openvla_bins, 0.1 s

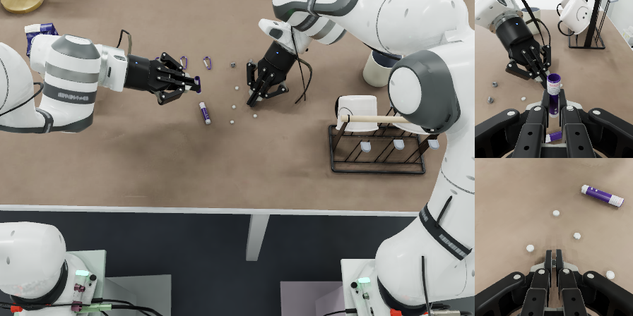R 40 -149 1141, -51 78 37, -75 -61 26, 7. L -102 -173 1021, 91 13 40, 5 91 -40, 12. Camera 998, 1 -40 -91

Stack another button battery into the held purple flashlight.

128 126 123 127 129 128 0 128 128 128 128 128 128 0
